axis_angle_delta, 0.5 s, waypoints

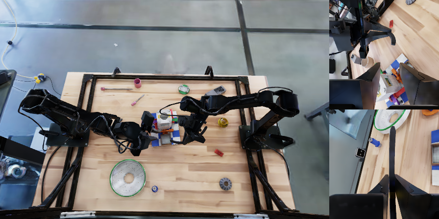R -68 -90 149, -64 44 -63, 76 20 -62, 7. L -56 40 211, 13 -80 -59, -68 36 -64, 27. Camera -314 6 1024, 42 0 -91, 1 -100 1

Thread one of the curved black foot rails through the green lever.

right position: 0.3 0.9 1.2; rotation: -0.63 0.34 -0.70 6.3; gripper: 0.0
left position: -0.4 -0.7 0.2; rotation: -0.53 -0.62 -0.58 1.6; gripper: 2.8
